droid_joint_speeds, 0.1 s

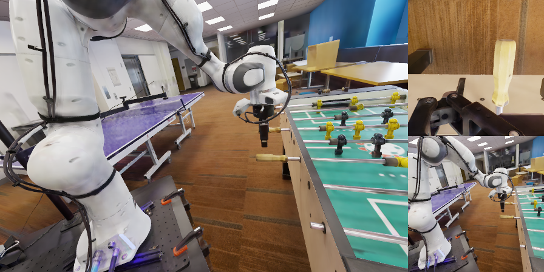R joints 4 16 -6 -120 1 137 41, 583 -17 169, 1 0 -100, 71 71 1, 87. Camera 167 -439 489, 32 85 -41, 89 -42 -19

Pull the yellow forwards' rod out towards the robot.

[0.02, 0.34, 0.02, 0.03, 0.05, 0.31, 0.00, 0.01]
